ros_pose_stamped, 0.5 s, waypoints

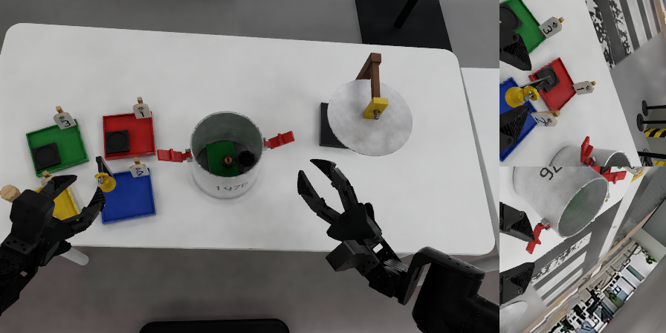R 460 -172 193, 85 49 -17, 47 -59 66, 27. L 433 273 163, 80 -24 -54, -40 -89 -20, 43. Camera 168 21 962, 36 -9 -93, -2 -100 8
right_pose: {position: {x: 0.4596, y: -0.1723, z: 0.1933}, orientation: {x: 0.618, y: 0.449, z: 0.642, w: 0.067}}
right_gripper: {position: 0.0271}
left_pose: {position: {x: 0.4325, y: 0.2727, z: 0.1634}, orientation: {x: 0.848, y: -0.232, z: 0.477, w: 0.011}}
left_gripper: {position: 0.0426}

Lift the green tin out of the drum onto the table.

right_pose: {position: {x: 0.4662, y: -0.2405, z: 0.1695}, orientation: {x: 0.710, y: 0.177, z: 0.680, w: 0.050}}
right_gripper: {position: 0.0256}
left_pose: {position: {x: 0.4858, y: 0.1263, z: 0.2009}, orientation: {x: 0.832, y: -0.457, z: 0.310, w: 0.050}}
left_gripper: {position: 0.0436}
